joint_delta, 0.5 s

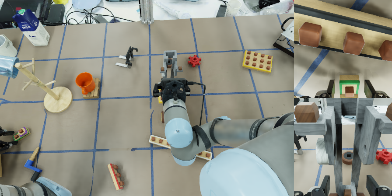R joints 113 -57 127 -219 -110 11, 565 -85 118, 87 0 -50, 0 -100 0, 59. L joints -24 -103 -130 -53 64 -55, 371 592 24, 28 -41 -87, 82 57 0, 49. Camera 177 -20 802, 42 4 -91, -2 -100 -5

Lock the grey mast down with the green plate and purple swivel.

R500500500500500500499 L494491497515499495499
